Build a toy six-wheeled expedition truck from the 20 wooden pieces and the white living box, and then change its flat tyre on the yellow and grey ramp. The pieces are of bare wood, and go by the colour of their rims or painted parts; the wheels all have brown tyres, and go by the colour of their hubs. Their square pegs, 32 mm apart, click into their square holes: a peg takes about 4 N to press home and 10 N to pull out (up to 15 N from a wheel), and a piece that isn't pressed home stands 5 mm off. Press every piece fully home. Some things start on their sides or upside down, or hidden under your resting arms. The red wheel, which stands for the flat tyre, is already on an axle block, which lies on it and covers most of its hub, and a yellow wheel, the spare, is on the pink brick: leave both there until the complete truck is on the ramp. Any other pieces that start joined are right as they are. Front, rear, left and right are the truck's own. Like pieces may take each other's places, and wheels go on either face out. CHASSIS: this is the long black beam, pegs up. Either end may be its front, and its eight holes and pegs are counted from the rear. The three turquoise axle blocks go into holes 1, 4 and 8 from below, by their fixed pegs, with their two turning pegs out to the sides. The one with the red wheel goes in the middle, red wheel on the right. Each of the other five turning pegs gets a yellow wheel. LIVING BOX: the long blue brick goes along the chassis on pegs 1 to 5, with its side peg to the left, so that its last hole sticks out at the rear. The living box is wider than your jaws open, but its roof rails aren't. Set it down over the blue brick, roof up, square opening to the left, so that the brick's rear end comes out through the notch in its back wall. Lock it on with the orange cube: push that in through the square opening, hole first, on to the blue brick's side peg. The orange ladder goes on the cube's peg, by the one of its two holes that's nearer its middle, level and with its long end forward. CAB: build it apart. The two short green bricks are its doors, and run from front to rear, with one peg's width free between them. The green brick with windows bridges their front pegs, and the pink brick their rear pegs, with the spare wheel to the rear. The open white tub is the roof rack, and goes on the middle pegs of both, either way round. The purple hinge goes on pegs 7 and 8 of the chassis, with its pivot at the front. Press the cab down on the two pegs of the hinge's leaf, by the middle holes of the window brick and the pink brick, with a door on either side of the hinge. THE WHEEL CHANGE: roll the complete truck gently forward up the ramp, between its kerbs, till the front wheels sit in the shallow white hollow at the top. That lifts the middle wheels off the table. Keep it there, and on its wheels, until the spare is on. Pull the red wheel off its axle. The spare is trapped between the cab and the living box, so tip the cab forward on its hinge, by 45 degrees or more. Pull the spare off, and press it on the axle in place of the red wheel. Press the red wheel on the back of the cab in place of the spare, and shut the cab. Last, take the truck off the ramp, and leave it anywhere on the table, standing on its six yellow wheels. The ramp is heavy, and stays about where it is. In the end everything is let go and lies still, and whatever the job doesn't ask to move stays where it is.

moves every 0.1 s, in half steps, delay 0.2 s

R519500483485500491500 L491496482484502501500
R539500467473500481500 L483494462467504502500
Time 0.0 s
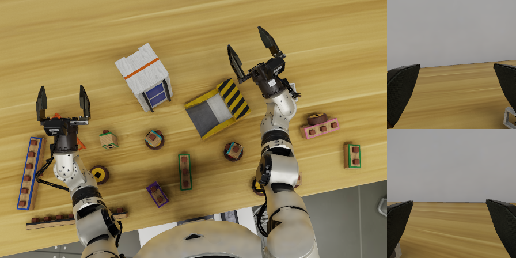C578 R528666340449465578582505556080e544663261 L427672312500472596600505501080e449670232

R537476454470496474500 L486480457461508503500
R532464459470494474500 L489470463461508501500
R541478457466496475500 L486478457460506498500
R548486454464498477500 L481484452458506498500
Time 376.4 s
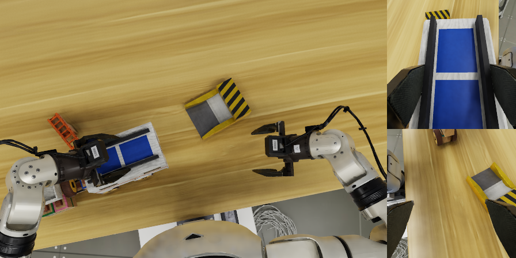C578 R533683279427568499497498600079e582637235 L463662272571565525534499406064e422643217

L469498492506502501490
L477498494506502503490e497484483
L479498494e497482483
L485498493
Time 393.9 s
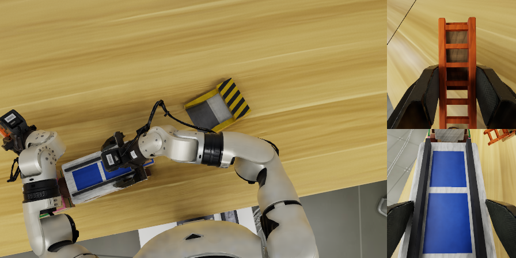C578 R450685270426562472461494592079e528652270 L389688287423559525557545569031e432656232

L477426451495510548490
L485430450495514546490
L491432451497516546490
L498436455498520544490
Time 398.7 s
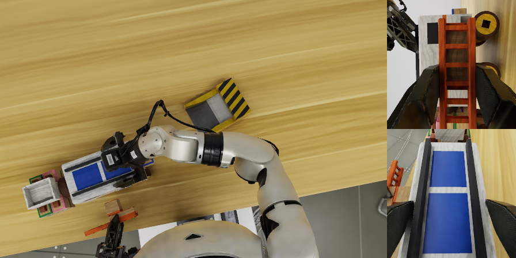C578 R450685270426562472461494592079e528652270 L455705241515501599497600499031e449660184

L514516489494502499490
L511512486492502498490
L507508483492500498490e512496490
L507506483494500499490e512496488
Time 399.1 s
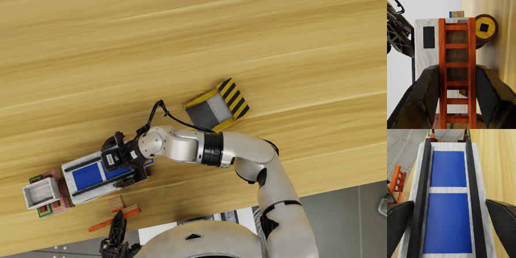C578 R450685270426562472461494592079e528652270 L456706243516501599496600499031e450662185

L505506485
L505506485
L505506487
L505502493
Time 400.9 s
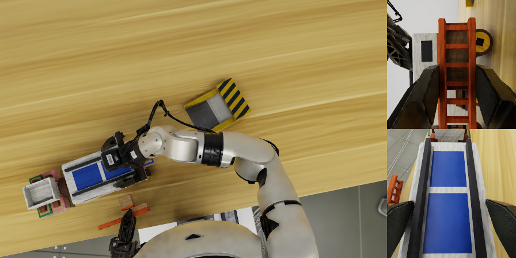C578 R450685270426562472461494592079e528652270 L462707244517503599497600497031e453662184

L495500515
L494500519
L495498515
L497498507
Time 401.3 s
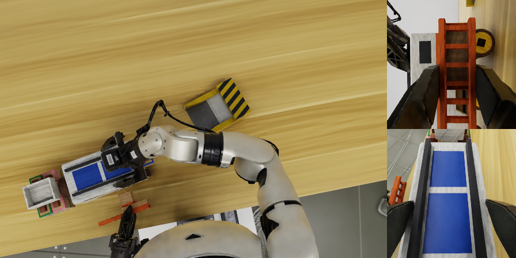C578 R450685270426562472461494592079e528652270 L462707246517503599498600497031e453663185

L497498504
L497498504
L497498504
L497498504
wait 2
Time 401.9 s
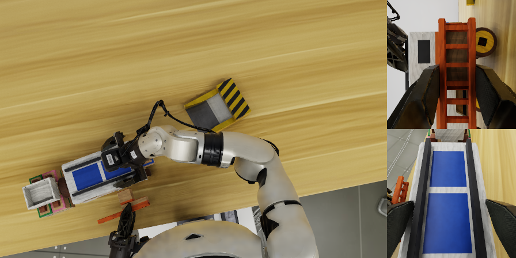C578 R450685270426562472461494592079e528652270 L461707247517503599498600497031e452663185

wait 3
L500498500
L498498502
L497498504
L497500504
L497500506
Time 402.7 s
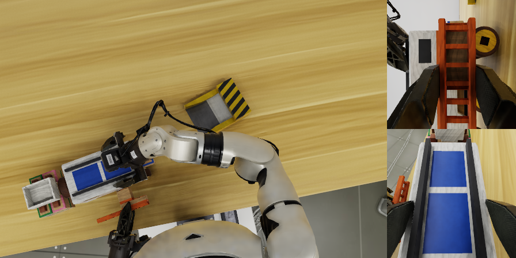C578 R450685270426562472461494592079e528652270 L461706248516503599498600497031e452663185

L497500507
L497500507
L497500507
L497500507
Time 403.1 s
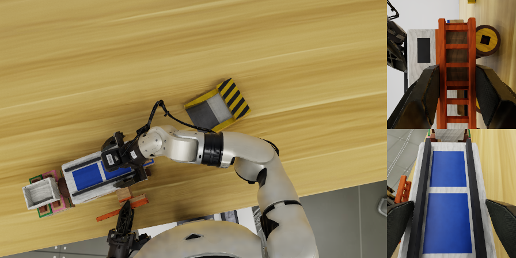C578 R450685270426562472461494592079e528652270 L461707249516503599498600497031e452663186

L496498509
L497498507
L497498507
L497498506
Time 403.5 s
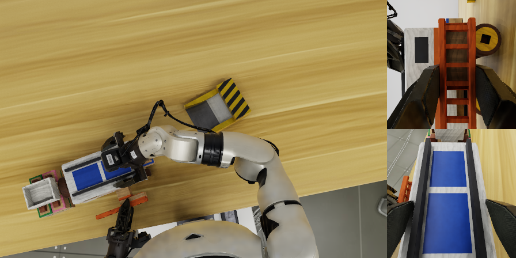C578 R450685270426562472461494592079e528652270 L460707250516503599498600497031e451663186

L497498504
hold
hold
L497498506
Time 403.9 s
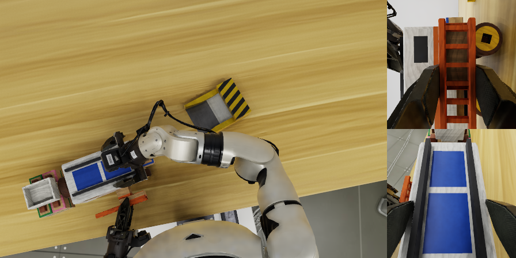C578 R450685270426562472461494592079e528652270 L460707250516503599498600497031e451664186

L496498511
L495498513
L495496513
L496496511
L496496509
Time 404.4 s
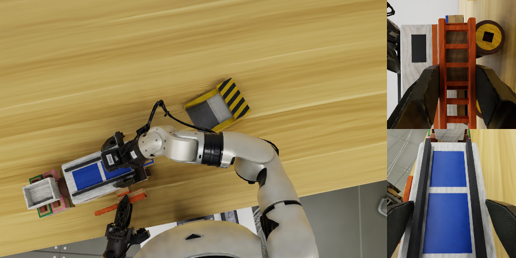C578 R450685270426562472461494592079e528652270 L459707252516504599498600497031e451664187

L496496509
L496496509
L497496507
L496498509
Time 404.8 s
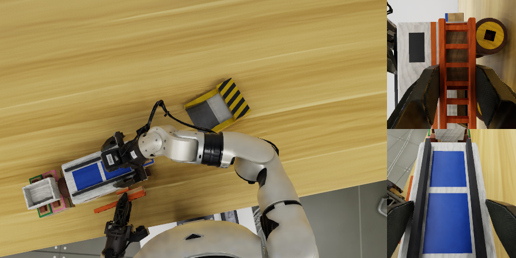C578 R450685270426562472461494592079e528652270 L459707253516504599498600496031e450664187

L497498507
L497498506
L497498506
L497498504
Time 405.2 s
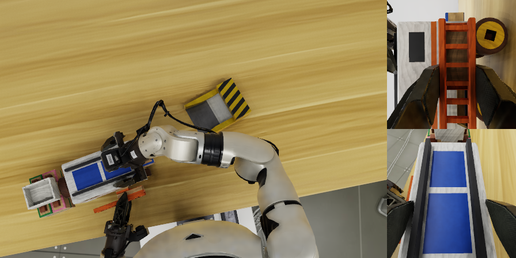C578 R450685270426562473461494592079e528652270 L458707254517504599499600496031e450664188

L499498504
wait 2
R500500500500500500460 L498500508
R500502500500500500460 L495502513
R498500502500500500460 L498502510
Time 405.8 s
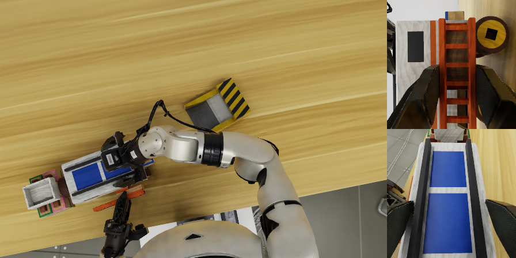C578 R450685270426562472461494592072e528652270 L458707254516504599498600496031e450664188

R500504498498500498460 L496500509502498500490
R505510497499500496460 L494496511
R507514493497498495460 L493494513504498503490
R509518487495498493490 L491492513
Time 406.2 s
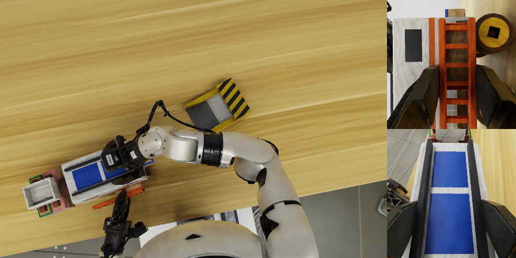C578 R450685269427562472460495592064e527652270 L458707256516503599499600497031e450665189

R509518487495498493490 L491490515506498503490
R510518490495498493490 L491492515506498503490
R510518490495498493490 L493492515506498503490
R510518490497498493490 L493492513506498503490
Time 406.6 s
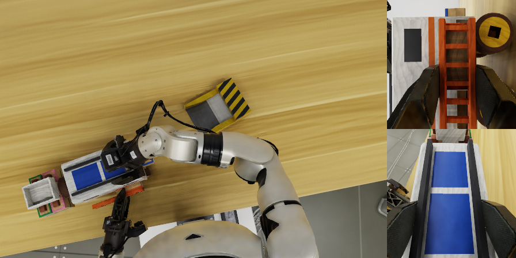C578 R450685269426561472460495592064e527652270 L458707256516503599499600497031e450665189

R510518490497498493490 L493490513506498503490
R510518490495498493490 L493490513
R510518490495498493490 L493490513
R510518490495498493490 L493492513
R510518490495500493490 L493490513
R510518490495498493490 L493490513
R510518490495498493490 L493490513
R510518490496498491490 L493492513
R510518490496500491490 L493492513
R512518490496500491490 L493492513
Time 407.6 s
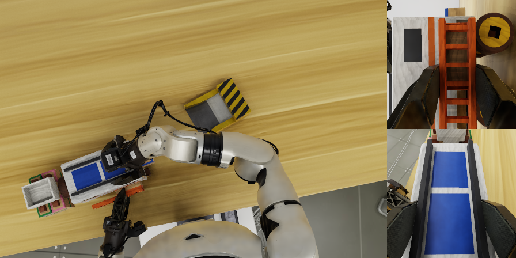C578 R450685269426561472460495592064e527652270 L457707256516503599499600497031e450665189

R512520488496498491490 L490488519507496503490
R511520486493496493490 L487486524509496504490
R511520486493496493490 L485486524509496504490
R513520486494498491490 L485486524509496504490
R514520482494496491490 L485486524507496503490
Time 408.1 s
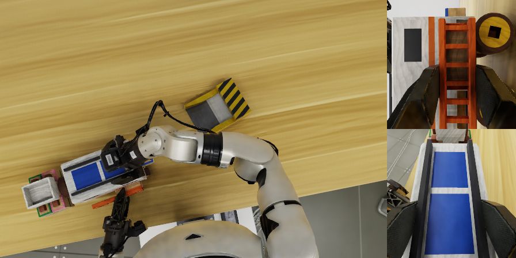C578 R450685270426561472461494592064e527652270 L457707256516502599499600498031e450665190

R514520482494496491490 L485486526507496503490
R514520482494496491490 L485486526507496503490
R514520482494496491490 L485486524507496503490
R511516484493496493490 L489490516506496503490
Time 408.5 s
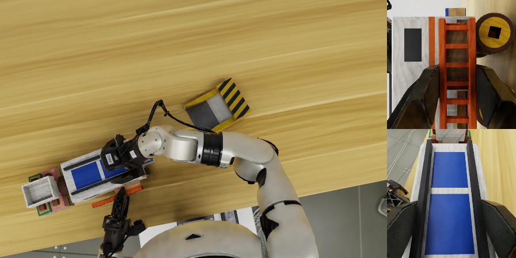C578 R450685270426561473461494592064e527652270 L457707257516502599499600498031e450666190

R509514485495496493490 L492492509506496503490
R507510487495496495490 L495494505504498503490
R506508489497496495490 L498496502
R504504491 L501498496502498502490
R503502493496498497490 L503500493500500502490
R503502493 L504500491
R503502493 L505498493
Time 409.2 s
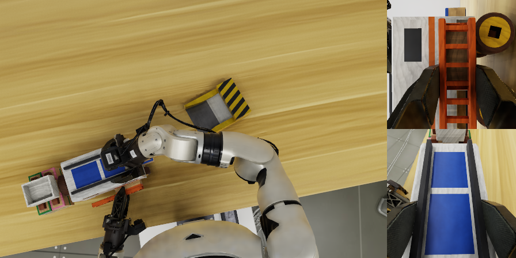C578 R450685270426561473461494592064e527652270 L457707257515502599499600498031e450666190

R503502493 L503498494
R503502493 L503498494
R503502493 L503498494
R503502493 L503498494
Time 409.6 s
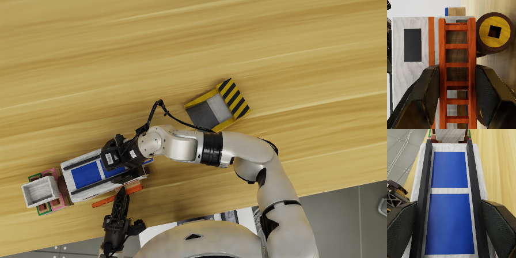C578 R450685270426561473461494592064e527652270 L457707257515502599498600498031e450666190

R503502494 L503498494
R503502494 L503500496
R503502496
R501502496
hold
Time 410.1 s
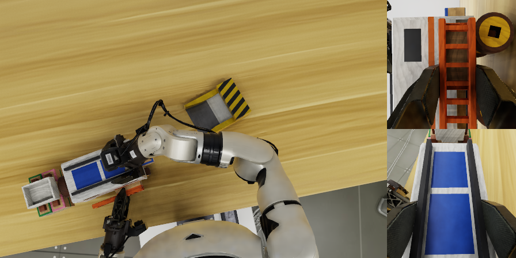C578 R450685270426561472461495592064e527652270 L457707256516502599498600498031e450665190

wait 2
L500500500500500500514
L500500500500500500513
L500500500500500500510
L500506500
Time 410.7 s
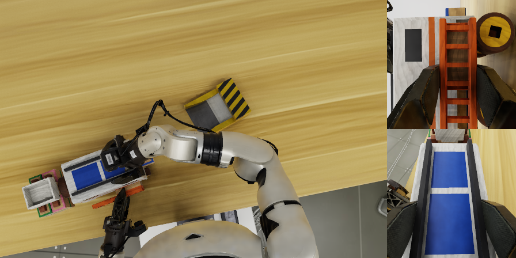C578 R450685270426561472461495592064e527652270 L457706256516500599498600501042e450665190

L500506500
L500504500
hold
hold
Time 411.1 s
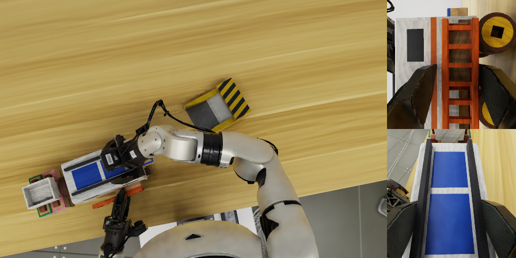C578 R450685270426561472461495592064e527652270 L458706256516501599498600499043e450665190

hold
hold
R500500500500500500516
R500500500500500500516
R500500500502500502513
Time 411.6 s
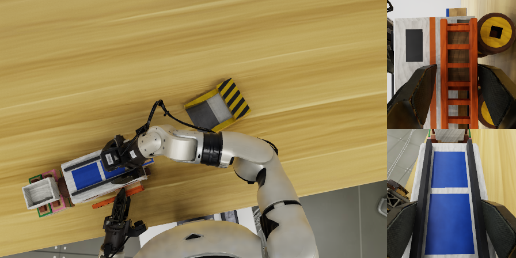C578 R450685270427562472460495592065e527652270 L458706256516501599498600499043e450665189

R499498506
R497498507
R497498506
R499498506
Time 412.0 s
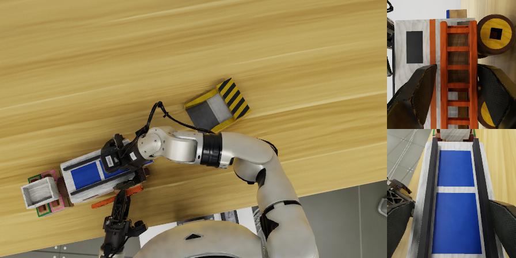C578 R450685268427562470459496591079e527652270 L458706256516501599498600499043e450665189

R499498506
R499498504
R499498504
hold
R500476502 L500500500500500500538
R500452502 L500500500500500500538
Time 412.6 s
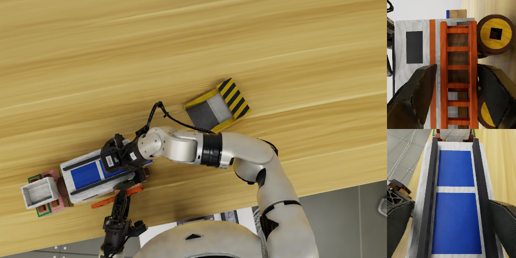C578 R450685268427561470459496591079e527652270 L458706256516501599498600499043e450665189

R518432503500504502500 L511502484500502500523
R534424502499506504500 L523502464500502500505
R533440500 L525500466
R540450495499504504500 L540500491501512504500
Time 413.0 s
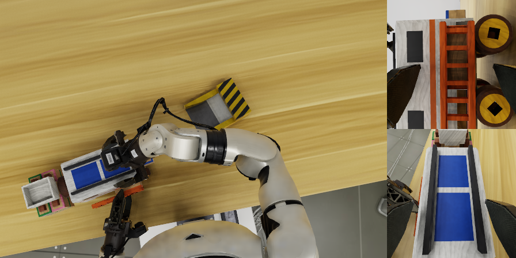C578 R453680270428563472462496592079e529649272 L458707254516502599498600498080e450665189

R555460500500508502500 L554500515502520509500
R571462503500510502500 L567502523500526512500
R547468499499506504500 L552502516500520508500
R547472499499506504500 L552500518500520508500
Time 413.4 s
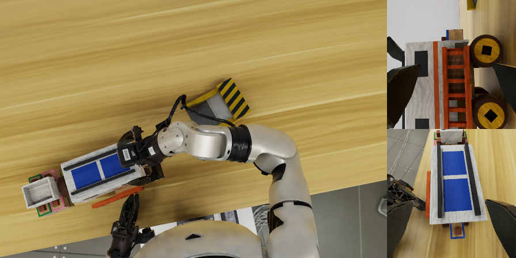C578 R463674271427564476467497594079e538648273 L465707253523503597494600499080e452665188

R557474501499508504500 L556500525502522511500
R572474506500512502500 L566498529504524513500
R547474501501506504500 L549498520502518509500
R547478501501506504500 L549496520502518511500
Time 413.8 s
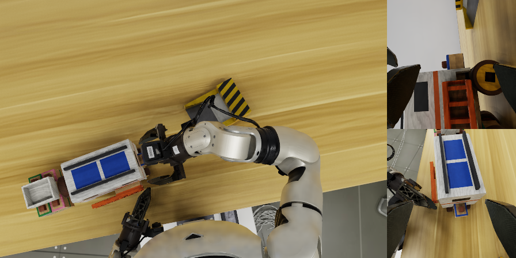C578 R477671272426565481474499597079e549647271 L474707258536504593486599501080e451667190

R558482503501508504500 L552494524506520513500
R574484506500512502500 L559490530507522518500
R547480501501506504500 L545494519506516511500
R546482503503506505500 L543488519508514512500e485506526
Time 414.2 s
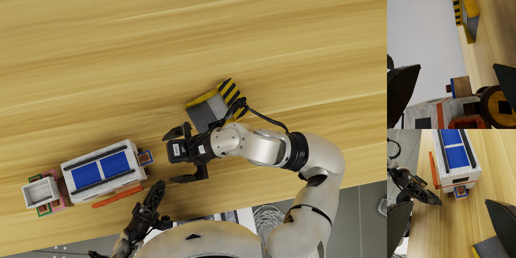C578 R489670273426566486481500598079e560646267 L482707262546506588477597505080e451668194

R556488505501506504500 L546484525509516516500e479506533
R571492510501510504500 L554480529511516516500
R543486508505506507500 L543484519508510510500
R545488511507506505500 L539480520510510512500
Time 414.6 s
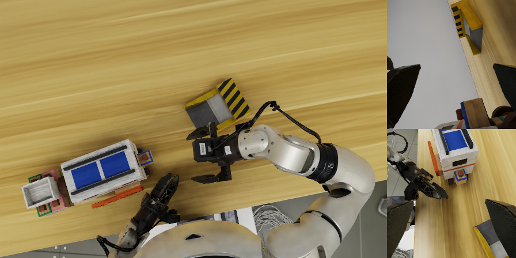C578 R499670273426567489487502599079e570643260 L488706265553508585469595510080e449669197

R555494511506508503500 L539472528515512515500e485504536
R573500514506512501500 L544464535519514518500e481506545
R546490517509506506500 L535474521514510513500
R547490521511506506500 L533468519515506509500
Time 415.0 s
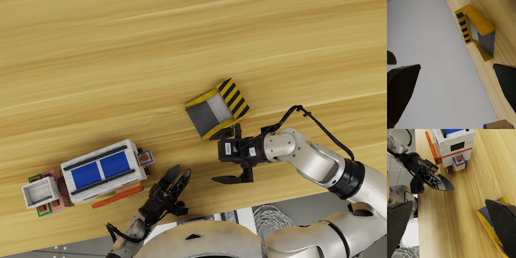C578 R512672273426567493494504600079e578639248 L495702271558507581460589521080e448671202

R557498521509508504500 L534456527520506512500
R574508520508512500500 L536444535524506515500e487502546
R549496522512506502500 L528456526519506510500e483498544
R550500524512506500500 L524450521519504506500
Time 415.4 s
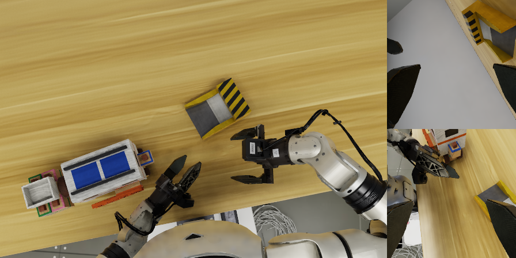C578 R521674274425567497500504600079e582635239 L499697275560505580454584529080e447671207

R561508522508508500500 L524440523522500502500
R576518519506512499500 L527422532529500506500
R554510516506508499500 L520438524524502505500e490494543
R554514515506506499500 L515434519523502498500e485490544
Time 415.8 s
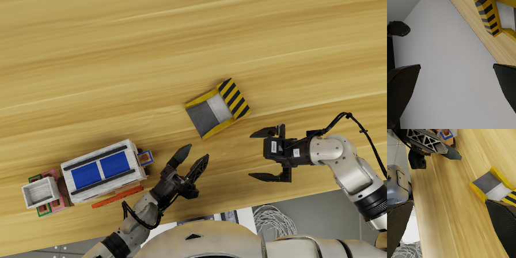C578 R534677276426567503507503600079e583635231 L503688280561498579450576540080e444671214

R562520514504508499500 L511426518522498494500
R577530513505512497500 L510412520524498490500
R555520511505508497500 L507430516520498494500
R529508508 L501426515520500492500e487486534
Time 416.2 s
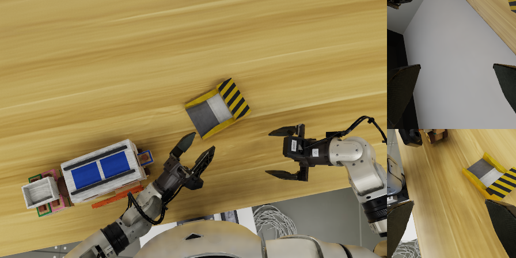C578 R544682278427567508512501599079e583637228 L505677284561489579450571549080e443669220

R509498504 L495416515521498488500e485484538
R502498500 L493406513519498483500
R502496500 L497432507513498484500
R502496502 L486430511509498483500
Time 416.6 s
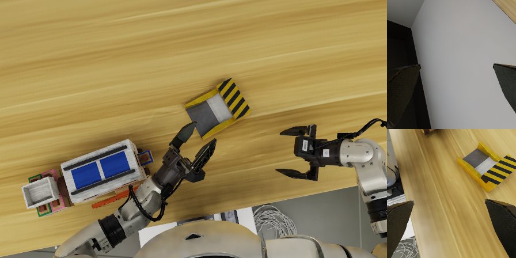C578 R548683279428568510514500599079e583638227 L504667286560479577452568556080e441668224

L473420515508498479500e483480523
L466406516511498476500e479476526
L477430512508498479500
L468446518499494482500
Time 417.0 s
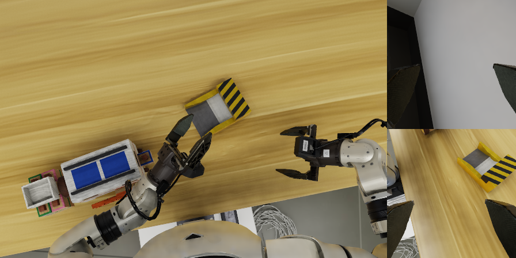C578 R548683279428568510514500599079e583638227 L501656288556470577457570558080e439666226

L450444529496490481500
L436436535492488478500
L455450524495492483500
L452462527494490487500
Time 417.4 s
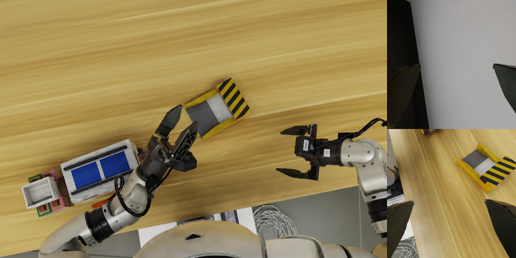C578 R548683279428568511514499599079e583638227 L493647292548468581463577553080e435662228

L441470533490484490500
L429470539488480490500
L425472539485478491500
L423478538485474493500
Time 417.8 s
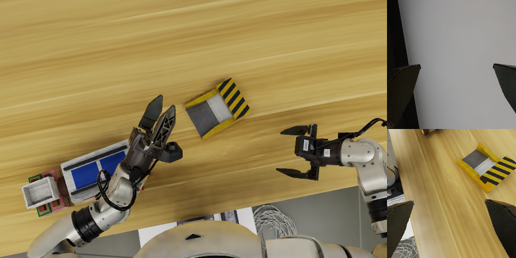C578 R548682279428568511514499599079e583638227 L485645296541472587464582544080e432658227

L430480533489476496500
L429480531489476496500
L423482530488472498500
L434480524490476498500
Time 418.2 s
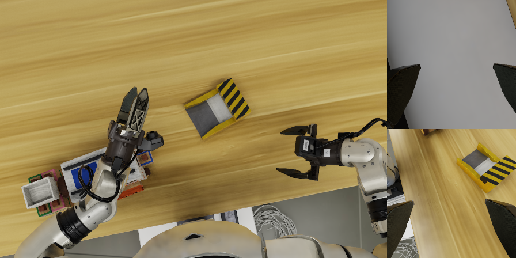C578 R548682279428568511514499599079e583638227 L473645302527483595461588527080e429654226

L433482522490474500500
L423484520488472500500
L436482516492476498500
L435484512490474498500
